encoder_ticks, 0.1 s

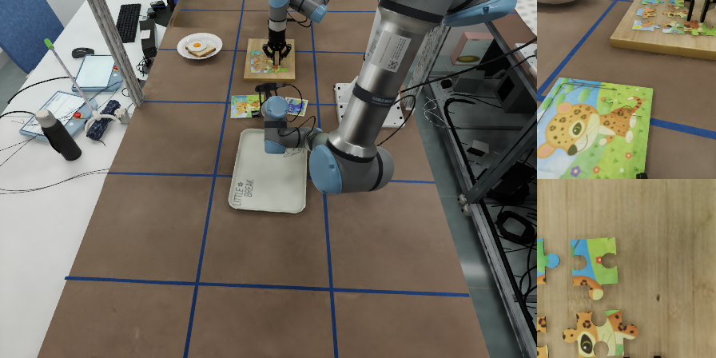R joints 30 -73 104 -80 109 158, 385 -262 35, 0 -1 -100, -100 -1 0, 23. L joints -27 -120 -70 -169 -106 -10, 432 75 19, 18 -68 -72, -97 -25 -1, 0. Camera 375 1115 984, 3 -59 -81, -100 -3 -1
2390,1217,3227,1136,3286,3845,23,1737,685,1251,124,842,1932,0

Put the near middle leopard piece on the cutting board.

2390,1217,3227,1136,3286,3845,0,1737,686,1251,128,841,1932,0
